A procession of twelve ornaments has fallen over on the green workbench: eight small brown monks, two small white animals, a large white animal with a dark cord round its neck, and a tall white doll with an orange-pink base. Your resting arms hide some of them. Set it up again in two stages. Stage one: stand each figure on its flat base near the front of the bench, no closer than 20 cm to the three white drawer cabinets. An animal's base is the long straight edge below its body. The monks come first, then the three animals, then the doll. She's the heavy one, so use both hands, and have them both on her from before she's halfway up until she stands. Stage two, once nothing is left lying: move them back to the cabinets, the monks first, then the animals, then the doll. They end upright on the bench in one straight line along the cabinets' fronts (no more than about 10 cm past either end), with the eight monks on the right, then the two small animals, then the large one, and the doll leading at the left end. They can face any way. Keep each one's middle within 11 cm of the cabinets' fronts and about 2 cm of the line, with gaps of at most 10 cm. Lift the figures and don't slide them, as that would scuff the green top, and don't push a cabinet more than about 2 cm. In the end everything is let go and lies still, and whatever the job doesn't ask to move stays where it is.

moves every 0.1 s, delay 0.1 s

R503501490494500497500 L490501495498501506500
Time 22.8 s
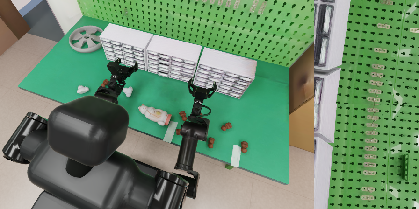C560 R563696407528487595596495471108e524705269 L458701447532491594594488467107e404709314

R507503480489499494500 L480501491496502511500
R514504460480497488500e541493453 L462499483494504521500e439500496
R519508447472496484500e554484444 L450501477491505528500e420493500
R521505439469492480500 L444498474492509532500
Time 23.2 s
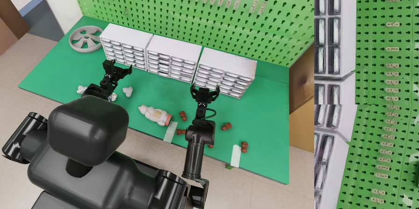C560 R568699394524511596595475479108e535701257 L444703441537512592592510462107e387707314

R521505438469490481500 L444498473491511531500
R523504437470488481500 L440498474491512531500
R523505438470486481500 L441498474492514530500
R524506438470484482500 L441499474492516529500
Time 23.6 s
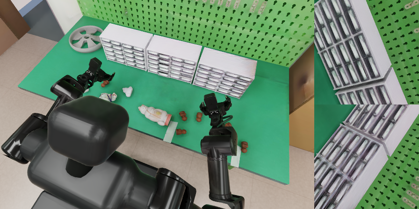C560 R575702369514547587586450513108e556684238 L421704430542542581572539442107e356693315

R524507438471482484500 L441501474491517529500
R525508437471480486500 L440502474491519528500
R523511436470478487500 L440503474491521527500
R524513436471477489500 L438506474490522525500
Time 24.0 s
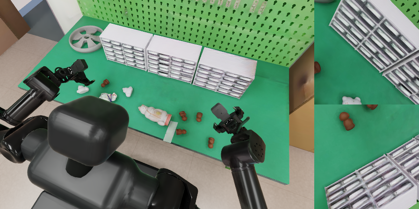C560 R584702344504577564564449558107e568660225 L399703419542568561532552421107e335671312

R522515436472476492500 L438506473489523523500
R519513449479482496500 L437506474489523521500
R514508464486488498500 L439504476490523518500
R508504482493494499500 L452502483492518513500
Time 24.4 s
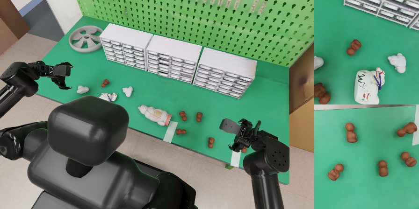C560 R591706323495593537539468586108e569651220 L375706407536587533485541410107e328659307

R503502495 L465501489494512509500
R500501499 L483500495497506505500
L494499500
hold
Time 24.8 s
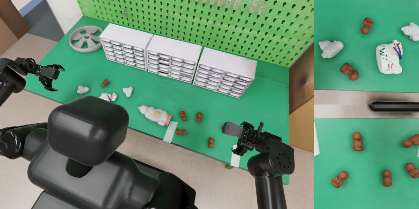C560 R592707322495593536538469587108e569651219 L366706404532591525473534410107e327657307

hold
R497504500503506501460
R494509500505513503460
R488520498509522507463
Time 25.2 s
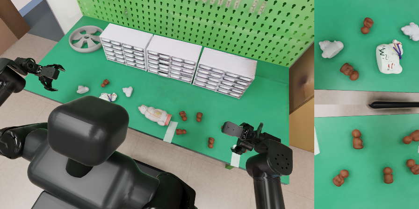C560 R591708322498592539546466582079e566655217 L366706404532591525473534410107e327656307

R484527497513528509483
R480532496515530512494
R480532497516529514500
R481534498516528516500
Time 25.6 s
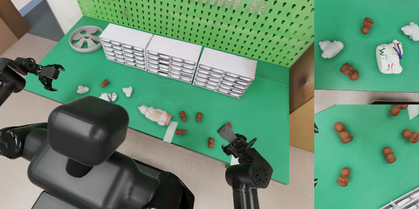C560 R586720321506582557579462547062e553670210 L366706404532591525472534410107e327656307

R482536499517528517500
R482539500518527518500
R481542499519527520500
R483544499519525520500
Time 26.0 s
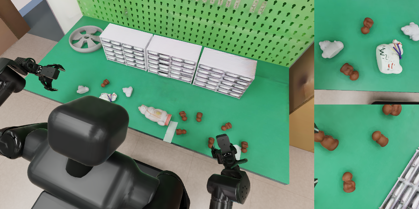C560 R579735321513568573597477504062e530689208 L366706404532591525472534410107e327656307

R483545500518523520500
R489535504512515515500
R494524508507508509500
R500509507504503503500e503501502
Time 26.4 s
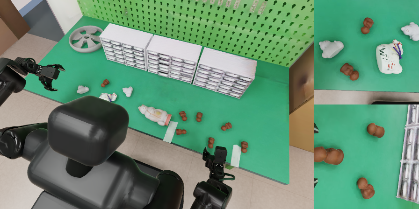C560 R575749322518557581598498480062e512698211 L366706404532591525472534410107e327656307

R499503503e507497497
hold
hold
hold
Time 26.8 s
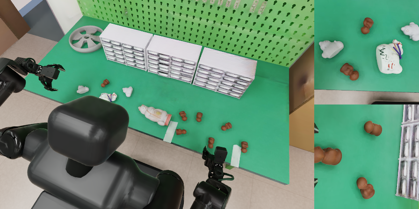C560 R575749323518556581598500479062e513699213 L366706404532591525472534410107e327656307

hold
R501506508499501500500
R503511516499502500500
R505514526
R507516531e522507522
R506511526e522503516
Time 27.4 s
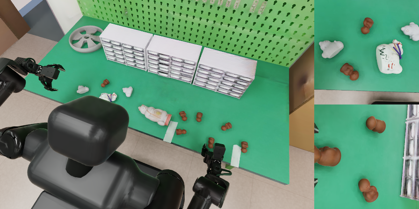C560 R576756331519557580597500476062e516701218 L366706404532591525472534410107e327656307

R505506517
R503502510
R501500507
R501499504500501500460
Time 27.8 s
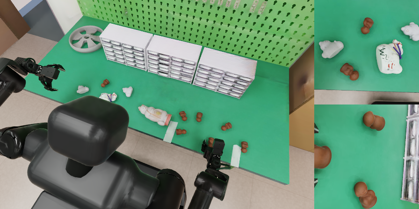C560 R577758335519557580597500477062e520702221 L366706404532591525472534410107e327656307

R501499502500501500460e505498499
R500499502501500500460e505498498
R500500500500499500466
R500500500500500500466
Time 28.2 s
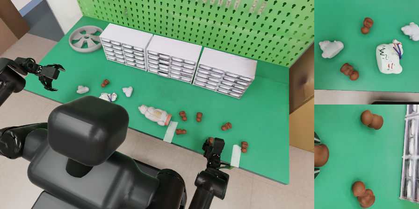C560 R578758335519556580597500477035e521701222 L366706404532591525472534410107e327656307

R500500500500500500466
R500493500
R500486500
R501481500
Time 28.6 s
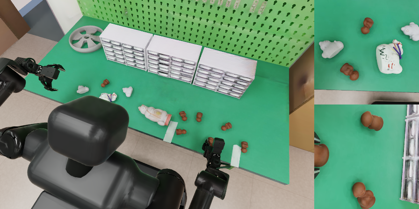C560 R577756335519557580597500477035e522701221 L366706404532591525472534410107e327656307

R501481500
R501488500
R501495500
hold
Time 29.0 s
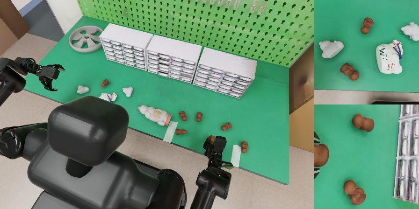C560 R577751335519556580597500477035e523700220 L366706404532591525472534410107e327656307

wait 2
R502498499496498494490
R503496498491496489490
R503494497485491481490
R505492496480488475490
